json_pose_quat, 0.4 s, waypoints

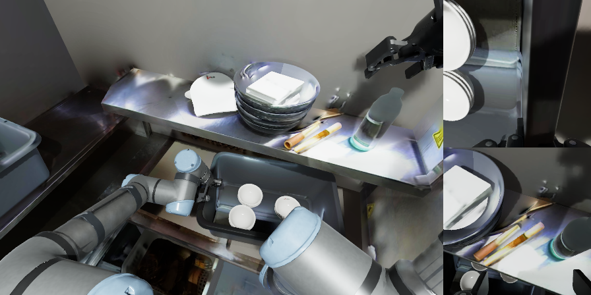R 374 -356 733, 50 0 -87, 2 -100 1, 87. L 450 45 170, 33 -20 -92, 17 97 -15, 10. Camera -91 1 974, 69 0 -72, 2 -100 2
{"right": {"position": [0.374, -0.356, 0.733], "rotation": [0.002, 0.966, 0.008, 0.259], "gripper": 0.087}, "left": {"position": [0.450, 0.045, 0.170], "rotation": [0.176, 0.069, 0.978, -0.089], "gripper": 0.010}}

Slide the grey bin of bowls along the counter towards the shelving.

{"left": {"position": [0.457, 0.213, 0.173], "rotation": [0.174, 0.028, 0.981, -0.083], "gripper": 0.000}}
